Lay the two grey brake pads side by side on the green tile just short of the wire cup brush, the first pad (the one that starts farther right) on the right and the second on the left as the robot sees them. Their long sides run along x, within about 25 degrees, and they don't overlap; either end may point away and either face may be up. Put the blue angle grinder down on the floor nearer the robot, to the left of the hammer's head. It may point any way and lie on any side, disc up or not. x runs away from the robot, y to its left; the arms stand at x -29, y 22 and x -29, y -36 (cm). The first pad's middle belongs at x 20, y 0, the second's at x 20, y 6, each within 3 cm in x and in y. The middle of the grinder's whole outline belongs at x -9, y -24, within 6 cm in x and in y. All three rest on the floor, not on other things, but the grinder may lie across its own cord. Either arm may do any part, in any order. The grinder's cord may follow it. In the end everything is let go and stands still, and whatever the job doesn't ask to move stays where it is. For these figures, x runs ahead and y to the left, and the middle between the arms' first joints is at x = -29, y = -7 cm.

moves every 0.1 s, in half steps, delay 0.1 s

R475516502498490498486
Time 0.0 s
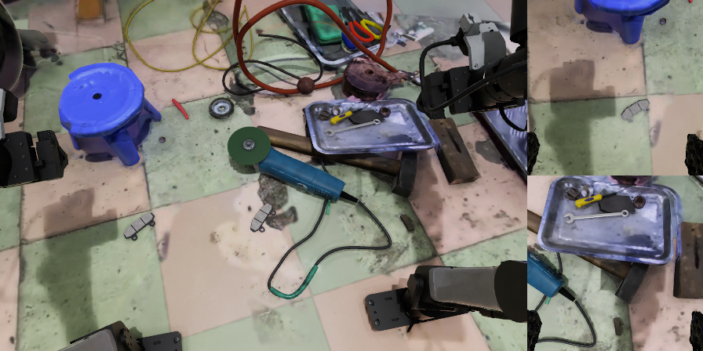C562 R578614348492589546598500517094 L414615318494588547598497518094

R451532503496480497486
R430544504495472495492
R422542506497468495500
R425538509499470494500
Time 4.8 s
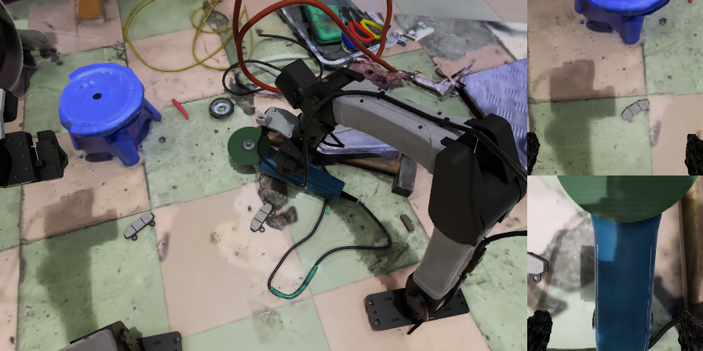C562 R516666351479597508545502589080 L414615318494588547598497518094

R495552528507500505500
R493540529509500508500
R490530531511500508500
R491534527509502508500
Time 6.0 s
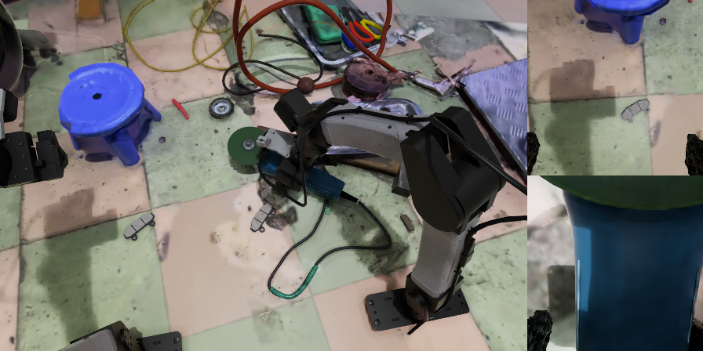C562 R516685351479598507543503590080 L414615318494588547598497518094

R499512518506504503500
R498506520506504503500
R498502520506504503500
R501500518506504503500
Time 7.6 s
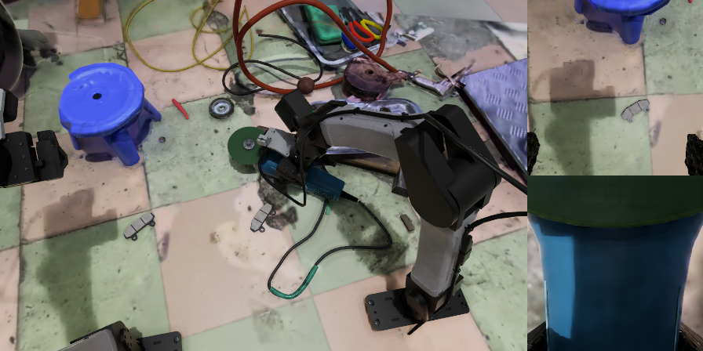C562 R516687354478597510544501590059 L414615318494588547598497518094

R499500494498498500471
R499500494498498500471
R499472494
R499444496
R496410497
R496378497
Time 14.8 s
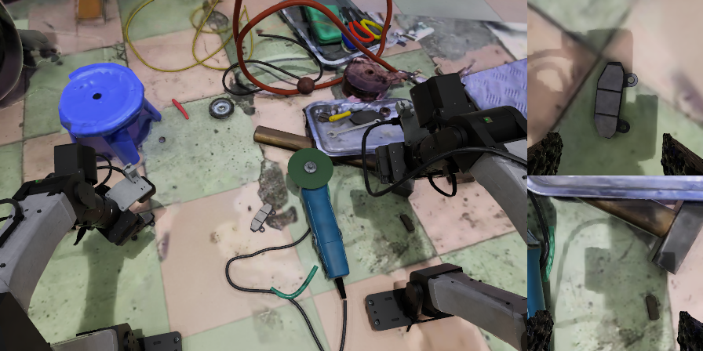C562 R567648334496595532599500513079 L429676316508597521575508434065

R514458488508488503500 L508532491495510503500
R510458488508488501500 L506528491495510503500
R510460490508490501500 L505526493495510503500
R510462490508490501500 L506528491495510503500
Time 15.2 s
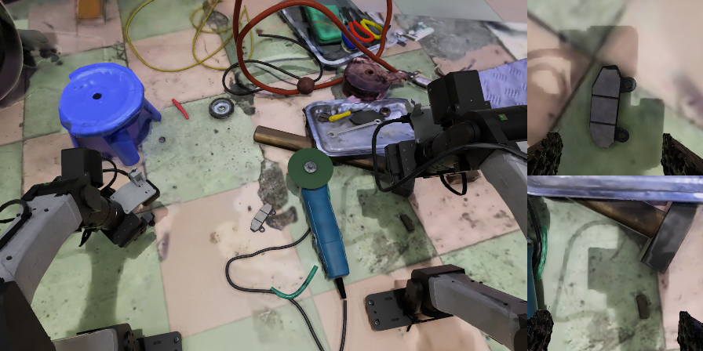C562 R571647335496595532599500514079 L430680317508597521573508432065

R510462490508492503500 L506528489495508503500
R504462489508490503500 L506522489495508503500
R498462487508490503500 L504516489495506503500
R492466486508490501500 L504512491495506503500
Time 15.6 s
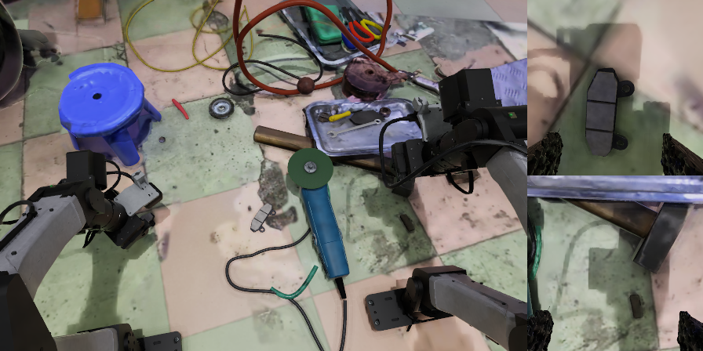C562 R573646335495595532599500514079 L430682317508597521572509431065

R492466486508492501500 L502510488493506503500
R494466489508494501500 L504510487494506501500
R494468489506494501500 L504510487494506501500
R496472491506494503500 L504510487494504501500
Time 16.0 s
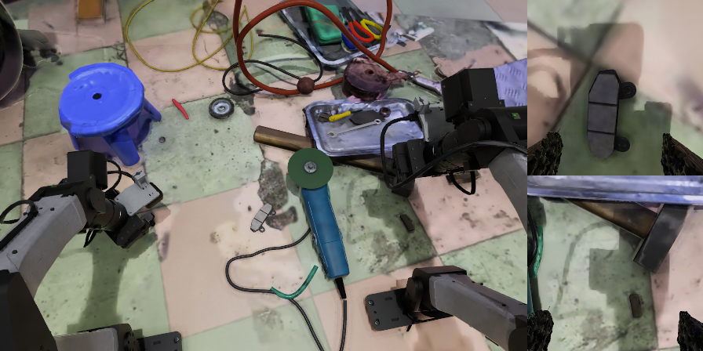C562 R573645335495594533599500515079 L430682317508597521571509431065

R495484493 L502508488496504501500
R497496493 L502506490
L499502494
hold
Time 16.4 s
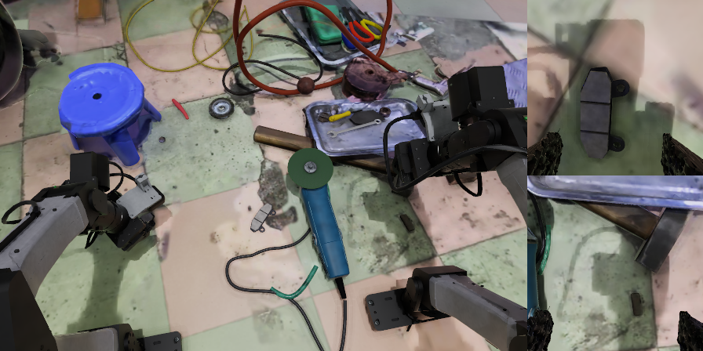C562 R572642333493593535598501518079 L431683316508598519570508429065

hold
hold
L497506508496500499500
L493514517494502501500
L491520525490504500500
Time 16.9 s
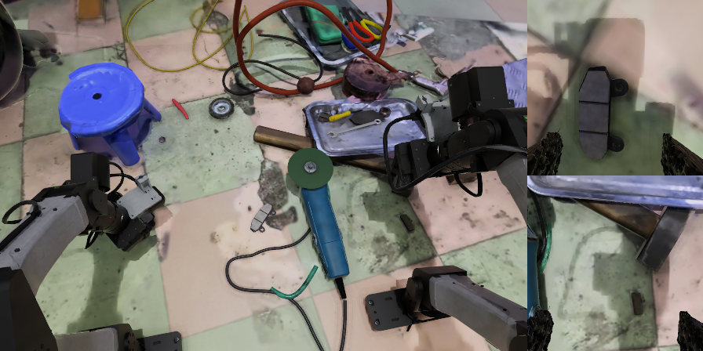C562 R572642333493594534598501518079 L431685315508598517569507428065

L487512538494506501500
L487506540498504500500
L488506530498502500500
L492508521496500499500
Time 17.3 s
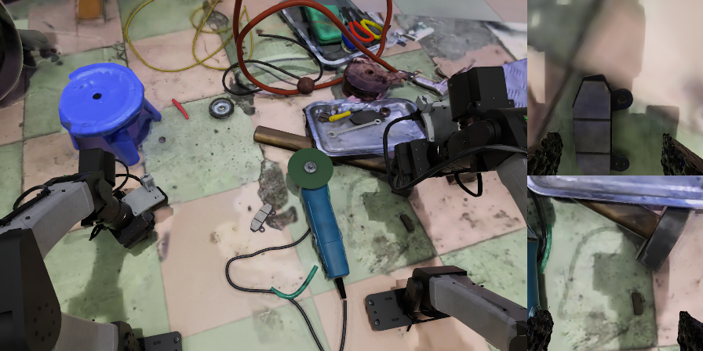C562 R572642333493594534598501518079 L430690317509599509567501426065

L494506521498500500500
L494500523500500500500
L494502521500498500500
L493508517
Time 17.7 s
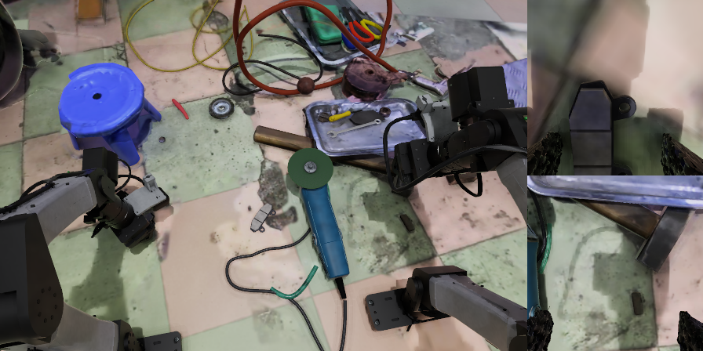C562 R572642333493594534598501518079 L430692317510599506567498425065

L493512515498498500500
L494512513
L496512511
L497512508
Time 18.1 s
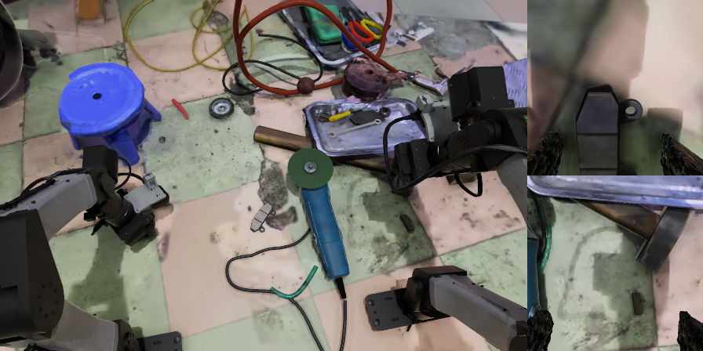C562 R572642333493594534598501518079 L430692318509599506567498425065

L495512507
L495512507
L495512507
L497512508
L497512506
L497512508498498500460
L495512505498498500460
L498510502496498499475
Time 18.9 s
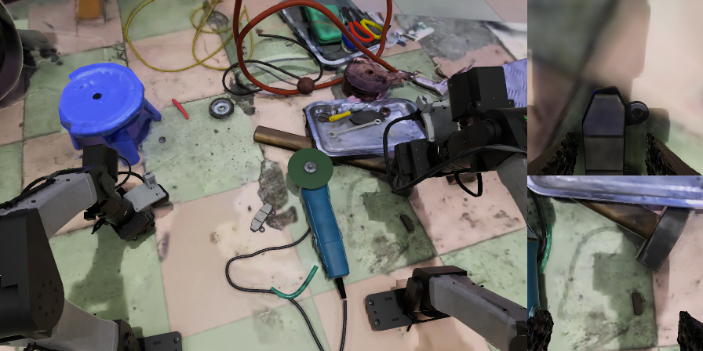C562 R572642333493594534598501518079 L430692319509599507567499425042

L498506502496498499483
L496506501496498499483
L496506501496498499483
L496478501496494499490
L496450501496488499490
L501422516498472498490
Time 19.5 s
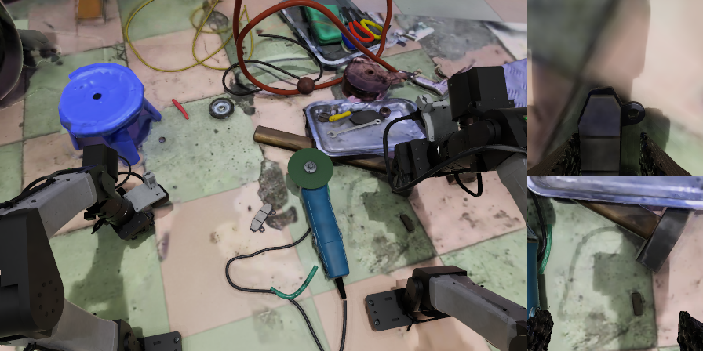C562 R572642333493593535598501518079 L430691319509599506567498426038

L508396536500458498490
L520408560504450501490
L530430572502448500490
L528460558498454500490
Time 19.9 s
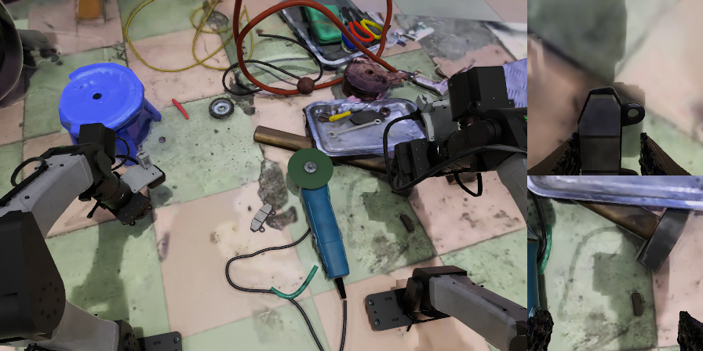C562 R572642333493593535598501518079 L431681326508599508576499436038

L524486557494450497490
L525494562494448499490
L523490563496454499490
L525486576500452500490
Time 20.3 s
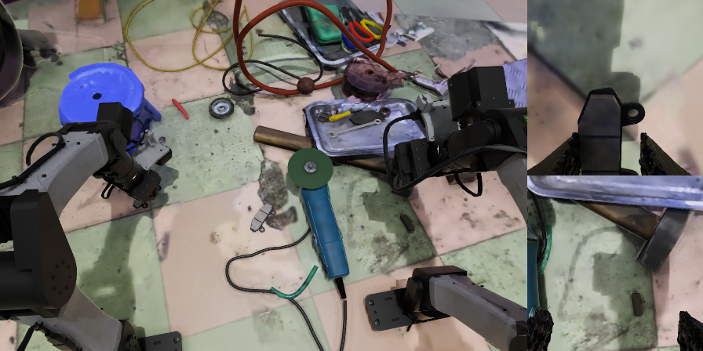C562 R572642333493593535598501518079 L437679336506600508587498451038

L527486578500450500490
L522488569500454500490
L524490569500454500490
L526490572498450500490
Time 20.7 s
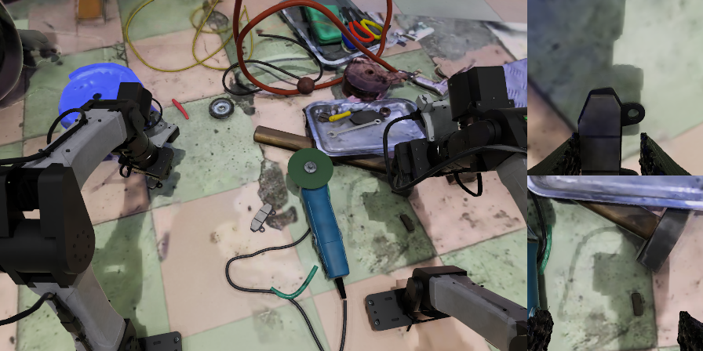C562 R572642333493593535598501518079 L442679348505599509595498468038

L522488567500454500490
L524490571500454500490
L524490567498452500490
L521492565498456502490
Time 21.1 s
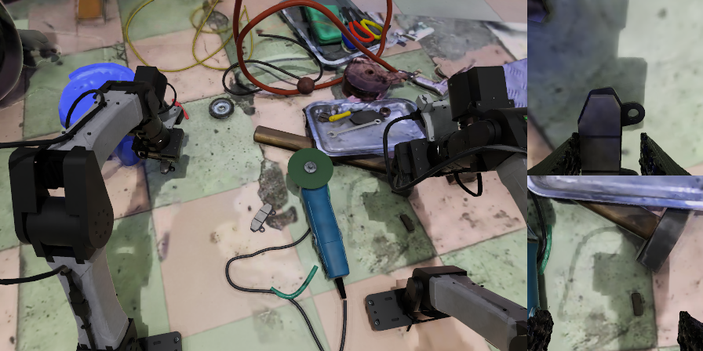C562 R572642333493593535598501518079 L446679360504599510599498486038

L525494565498454502490
L525496562496452501490
L519496550496458501490
L513510539496468501490
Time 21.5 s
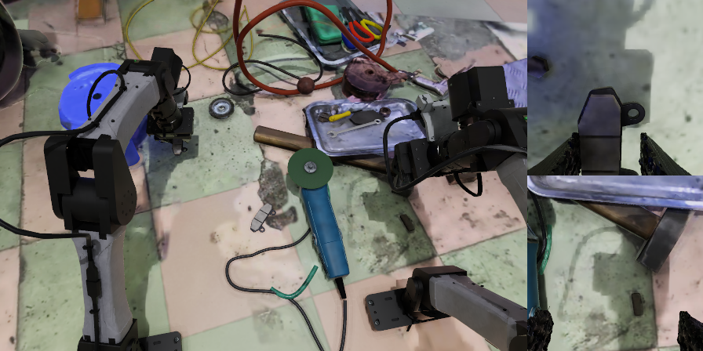C562 R572642333493593535598501518079 L451679373502599512600497504038

L508520524493476503490
L506524523495482503490
L505528515495486503490
L503524507498490502490
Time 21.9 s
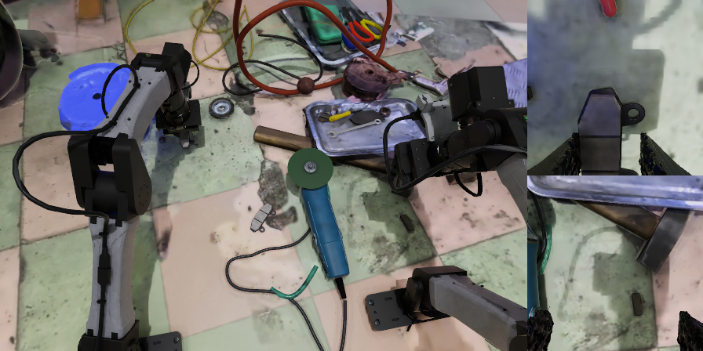C562 R572642333493593535598501518079 L453683378501599510599498513038

L501520506500490502490
L499516508502492502490
L499518508502492502490
L499524506500494502490
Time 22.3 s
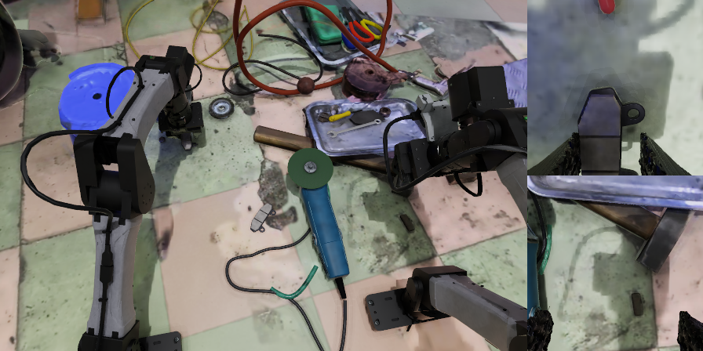C562 R572642333493593535598501518079 L454685378501600509599498514038

L499530506500494502490
L499534508500494502490
L499534508502494502490
L499526508502494502490
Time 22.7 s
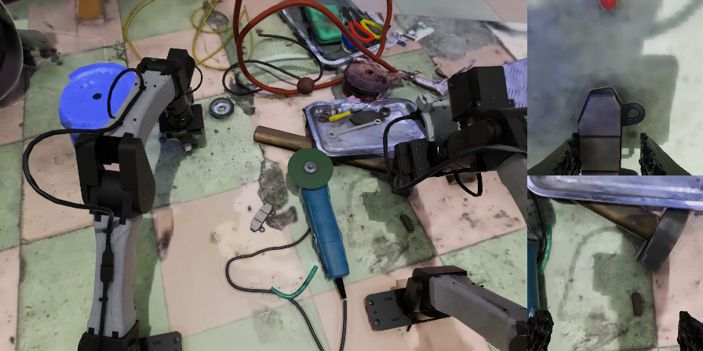C562 R572642333493593535598501518079 L453688378500600508599498515038

L499518508502494500490
L500510512504494501490
L500510510504494501490
L498510510504494501490
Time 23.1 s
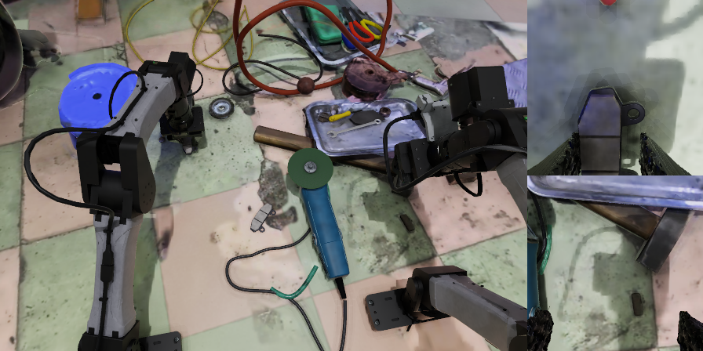C562 R572642333493593535598501518079 L453689378500600508599499515038

L499510508502494500490
L499506508502494502490
L499506506
L499502506
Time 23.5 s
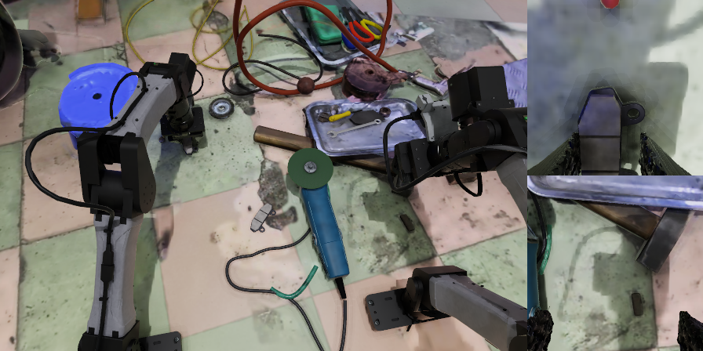C562 R572642333493593535598501518079 L453691378500600508599499517038

L501494508
L501492508
L501492506
L501494504
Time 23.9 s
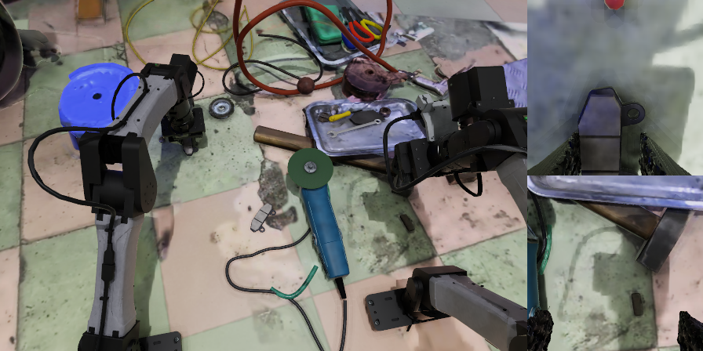C562 R572642333493593535598501518079 L453691378499600508598500518038

L502494502
L502494502
hold
hold
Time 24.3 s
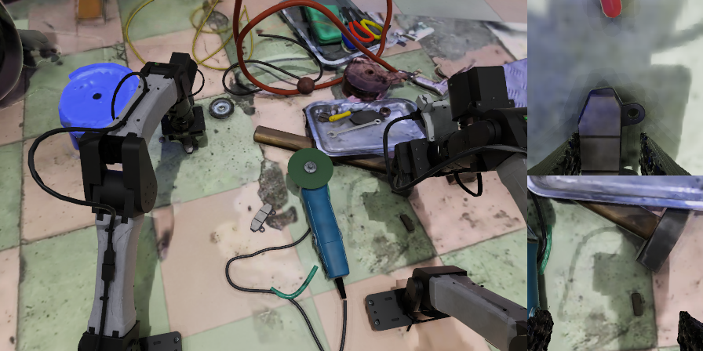C562 R572642333493593535598501518079 L453691379499600509598499518038

hold
hold
L500500498500502500514
L500500500500502498514
L500500498500500500512
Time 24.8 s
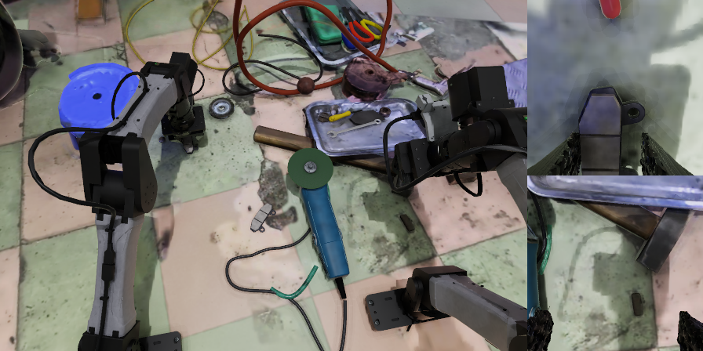C562 R572642333493593535598501518079 L453690379499600509598499518045

hold
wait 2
L501470496
L501440496
L523418472502514498500
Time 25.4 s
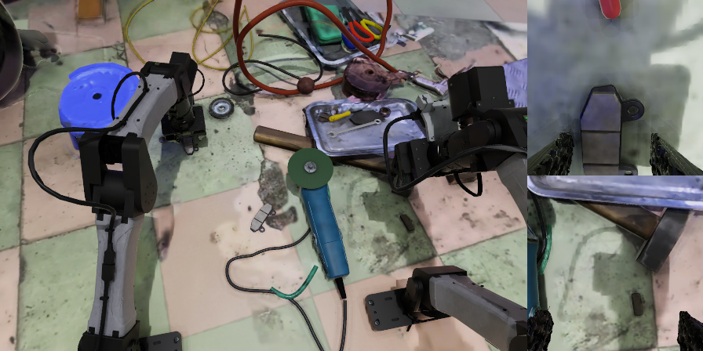C562 R572642333493593535598501518079 L453689380499600509598499518051

L543412443502528498500
L557440411498534500513
L565446420505538497513
L566458437511536494507
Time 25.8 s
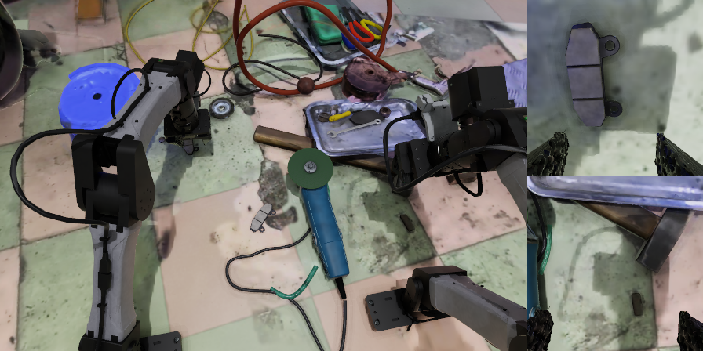C562 R572642333493593535598501518079 L459682369499600506600501507060

L545470467513526494500
L542476469514524492500
L547478464514526492500
L557476445512530492500
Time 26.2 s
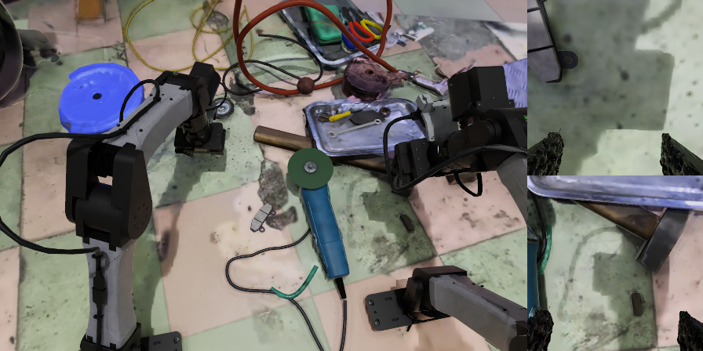C562 R572642333493593535598501518079 L467682360500600507600500494064

L549468464512524492500
L551468466514526492500
L550474460514526490500
L553480441510530492500
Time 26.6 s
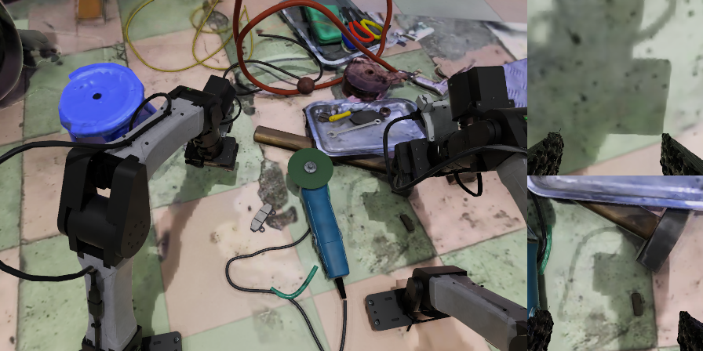C562 R572642333493593535598501518079 L474681352501600509598500482064

L548476458510524492500
L551474463512524490500
L551478456510526490500
L556482439508530491500
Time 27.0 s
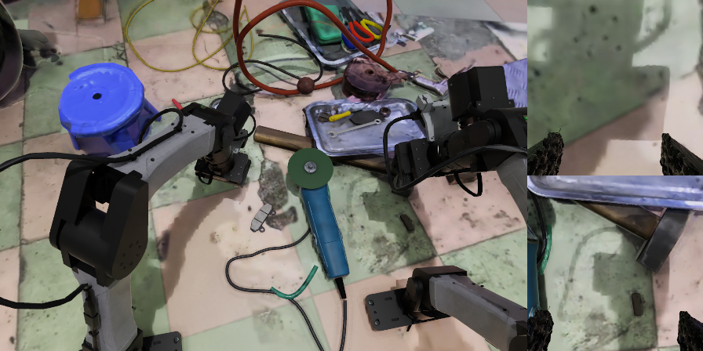C562 R572642333493593535598501518079 L481682343503599510595500470064

L549478456508524491500
L550480458510524490500
L546486460508524489500
L545488453508524491500
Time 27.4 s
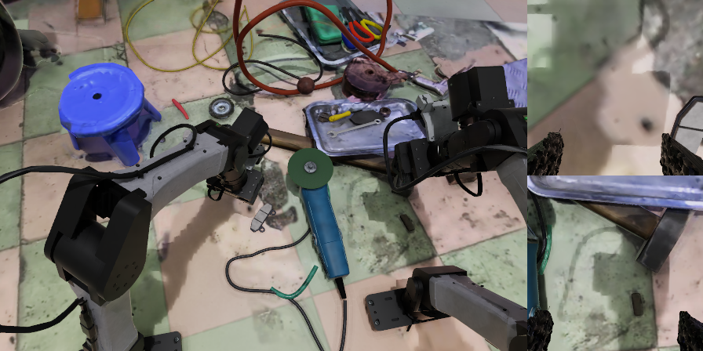C562 R572642333493593535598501518079 L488682335505599511591500458064

L547486456508524491500
L534484472508516489500
L524486480506510491500
L521488485506508491500
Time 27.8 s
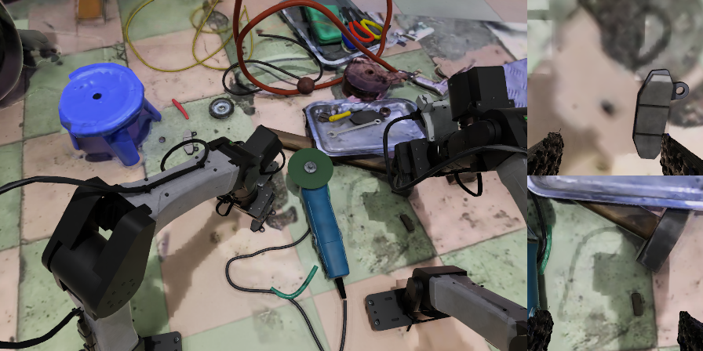C562 R572642333493593535598501518079 L494683328506599511586500450064

L521492484506506491500
L519492483503506492500
L517490485503504492500
L516486489506502491500
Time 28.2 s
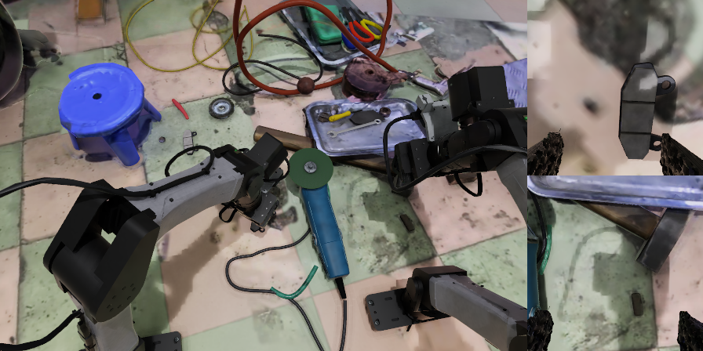C562 R572642333493593535598501518079 L496685325507599511585500447064

L517490487504502491500
L515490486503500492500
L514484492504500491500
L509484496503498492500
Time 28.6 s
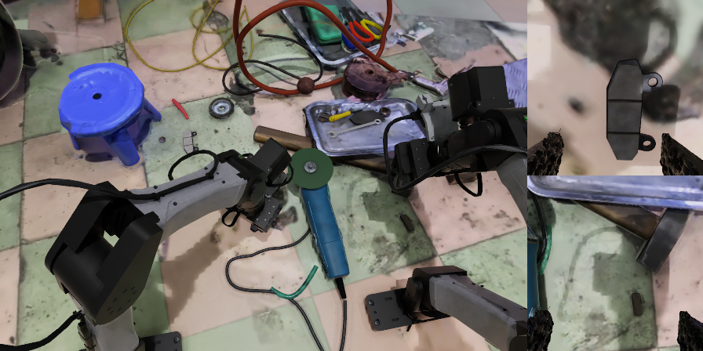C562 R572642333493593535598501518079 L498686323508599512583500445064

L507484497503498492500
L505482497503498492500
L505482497503498492500
L505484497501498492500
L504484499503498492500
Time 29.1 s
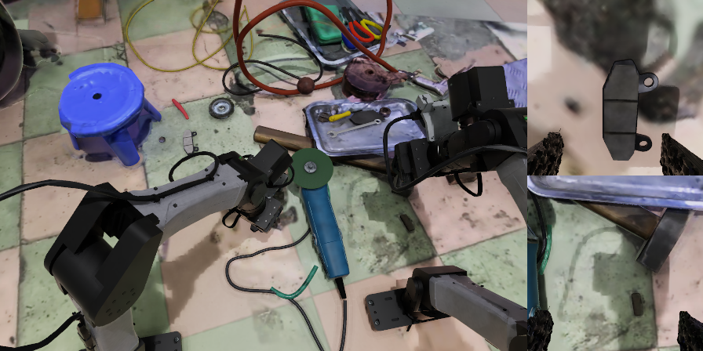C562 R572642333493593535598501518079 L498686323508599512584500445064

L506488501
L502496498
hold
L500502498
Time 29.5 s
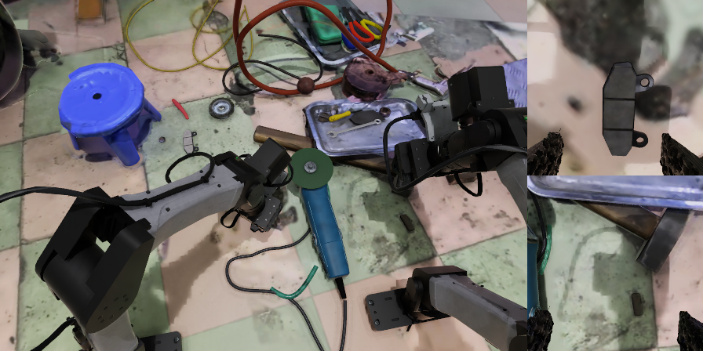C562 R572642333493593535598501518079 L498684323511598514584499446064

L502500498
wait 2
L507512495495502503500
L514522492493502507500
L516526493493502507500
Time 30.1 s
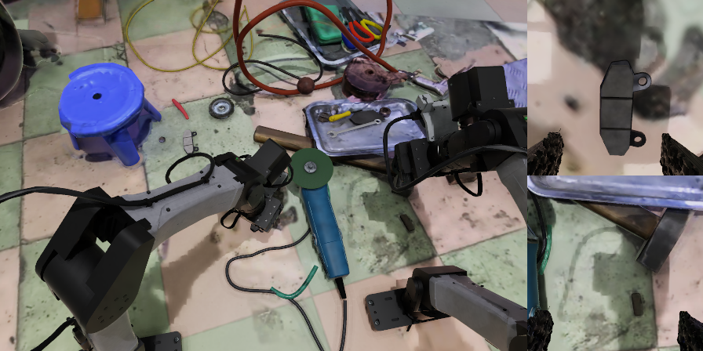C562 R572642333493593535598501518079 L499684322511598514584498446064

L511532496490502508500
L504536499490500508500
L500534502490500508500
L500534502490500508500
